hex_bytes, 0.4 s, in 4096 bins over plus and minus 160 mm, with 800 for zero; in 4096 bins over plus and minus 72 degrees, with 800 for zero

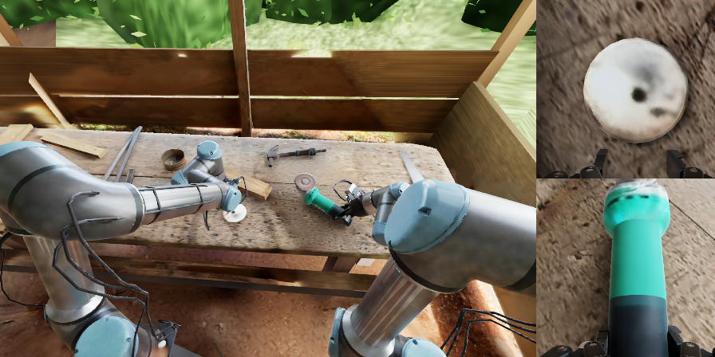R 282 862 538, -39 87 31, 62 0 79, 52. L -196 869 596, 0 100 0, -59 0 -81, 56. Camera 890, 0 77 64, 100 0 0

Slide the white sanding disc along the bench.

800800800800800800DB78137F98388008008005B9
